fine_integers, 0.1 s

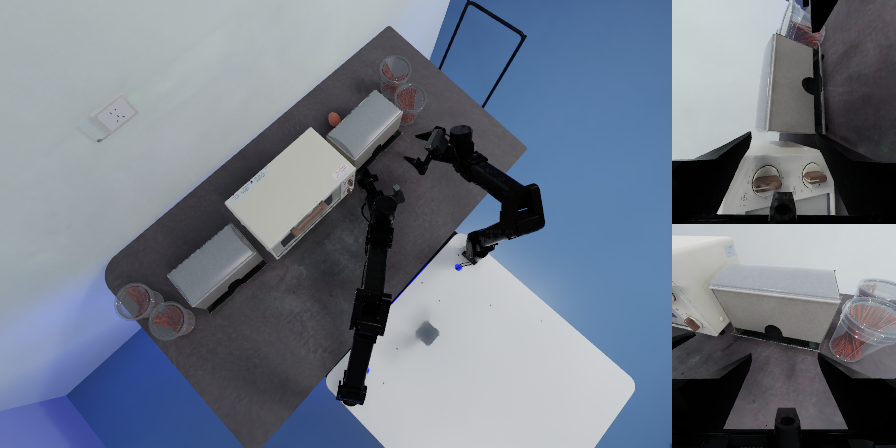R 381 -398 122, 83 22 -51, 25 -97 -1, 87. L 412 -210 143, 78 -55 -28, -37 -4 -93, 87. Camera 154 203 1314, 18 -19 -96, -72 -69 0
38083,-39813,12175,-26003,-3207,-14862,8725,41161,-21045,14331,-12668,18365,-15603,8686

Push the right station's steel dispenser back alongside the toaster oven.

done
